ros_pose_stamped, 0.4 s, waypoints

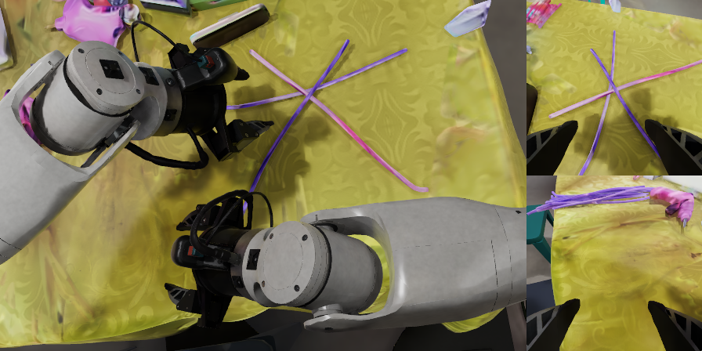R 269 159 62, 23 71 -67, 95 -31 0, 69. L 449 45 76, 17 -58 -80, -96 -29 0, 68. Camera 150 -24 847, 25 8 -96, -14 -98 -12
right_pose: {position: {x: 0.2686, y: 0.1591, z: 0.0617}, orientation: {x: -0.738, y: -0.538, z: -0.331, w: 0.238}}
right_gripper: {position: 0.0690}
left_pose: {position: {x: 0.4494, y: 0.0455, z: 0.0757}, orientation: {x: 0.760, y: -0.567, z: 0.255, w: 0.189}}
left_gripper: {position: 0.0683}

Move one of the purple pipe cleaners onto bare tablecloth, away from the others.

right_pose: {position: {x: 0.2680, y: 0.1601, z: 0.0629}, orientation: {x: -0.740, y: -0.537, z: -0.328, w: 0.238}}
right_gripper: {position: 0.0000}
left_pose: {position: {x: 0.4384, y: 0.0272, z: 0.0653}, orientation: {x: 0.824, y: -0.505, z: 0.213, w: 0.146}}
left_gripper: {position: 0.0292}
